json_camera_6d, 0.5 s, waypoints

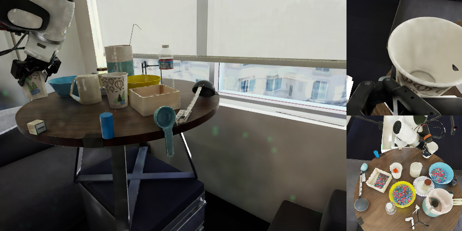R -494 -118 724, -59 59 55, 47 -30 83, 75. Camera 234, -3 -93 -36
{"arm": {"position": [-0.494, -0.118, 0.724], "rotation": [-0.654, -0.750, 0.099, 0.469, -0.299, 0.831], "gripper": 0.075}}

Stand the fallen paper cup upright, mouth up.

{"arm": {"position": [-0.497, -0.100, 0.733], "rotation": [-0.470, -0.882, -0.009, 0.575, -0.314, 0.755], "gripper": 0.036}}
